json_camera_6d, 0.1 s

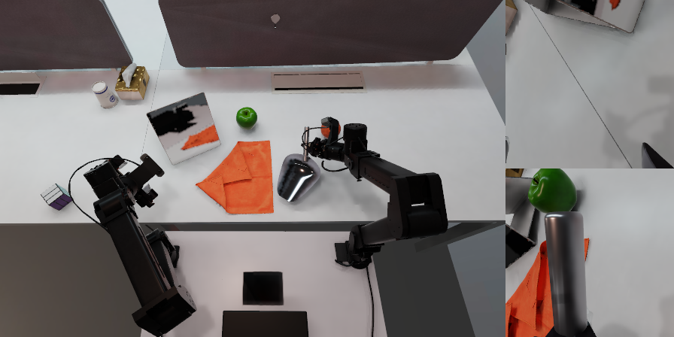R 175 -76 942, -71 -22 67, 67 9 74, 4. L -349 22 840, -12 -30 95, 60 74 31, 87. Camera 899, -2 -46 -89
{"right": {"position": [0.175, -0.076, 0.942], "rotation": [0.222, -0.972, -0.078, 0.667, 0.093, 0.739], "gripper": 0.004}, "left": {"position": [-0.349, 0.022, 0.840], "rotation": [0.788, -0.608, -0.092, 0.604, 0.735, 0.308], "gripper": 0.087}}

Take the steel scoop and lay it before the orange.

{"right": {"position": [0.202, -0.089, 0.949], "rotation": [0.313, -0.943, -0.109, 0.691, 0.148, 0.707], "gripper": 0.000}, "left": {"position": [-0.375, 0.027, 0.840], "rotation": [0.665, -0.742, -0.089, 0.726, 0.613, 0.310], "gripper": 0.088}}
